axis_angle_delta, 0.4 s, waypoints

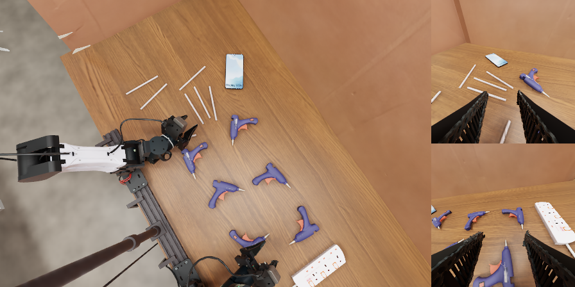R 272 -249 153, 91 7 -41, 2 -99 -13, 62. L 280 250 119, 92 26 -29, 28 -96 5, 45. Camera 218 -18 999, 11 17 -98, 85 -52 1

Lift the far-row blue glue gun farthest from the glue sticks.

right position: 4.8 -0.5 -2.4; rotation: -0.09 1.00 -0.03 26.2; gripper: 6.2
left position: 5.2 1.9 -2.6; rotation: -0.16 0.21 0.96 32.2; gripper: 4.4
